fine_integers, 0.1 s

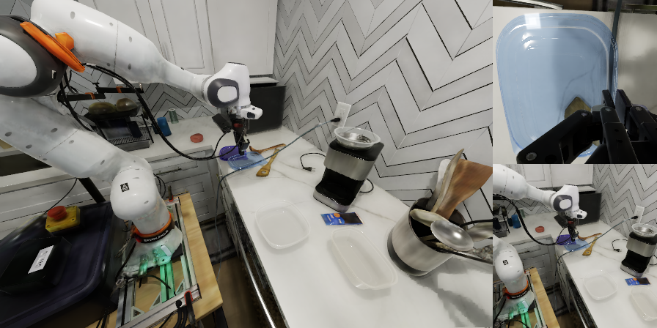R 406 77 140, -1 -1 -100, 6 100 -1, 9. Camera 149 -485 508, 37 73 -58, 89 -46 -2
40550,7672,14048,-868,-31328,188,948

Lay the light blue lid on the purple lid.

42849,16713,12766,-2375,-31307,-84,0
